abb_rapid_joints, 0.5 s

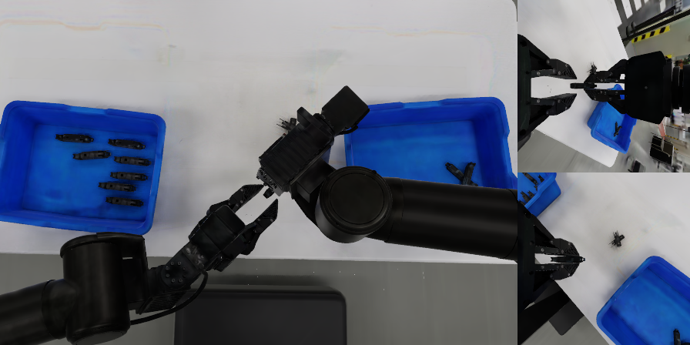R joints -78 -30 94 -112 -167 -38 -81, 397 -37 125, 0 0 -100, -70 -71 0, 14. L joints -33 56 -67 -135 65 33 33, 359 -2 116, 56 -56 -61, -70 -71 0, 31. Camera 300 8 851, 14 0 -99, 2 -100 0
T_ROB_R: MoveAbsJ [-78.1,-30.2,93.6,-112.4,-167.0,-37.7,-81.1], vmax, fine, tool0;
T_ROB_R: g_MoveTo 13.6;
T_ROB_L: MoveAbsJ [-33.4,55.7,-67.5,-135.1,65.5,33.2,33.2], vmax, fine, tool0;
T_ROB_L: g_MoveTo 30.9;

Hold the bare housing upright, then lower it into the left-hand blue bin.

T_ROB_R: g_MoveTo 0.0;
T_ROB_L: MoveAbsJ [-33.4,55.5,-67.5,-134.8,65.3,33.2,33.1], vmax, fine, tool0;
T_ROB_L: g_MoveTo 0.0;
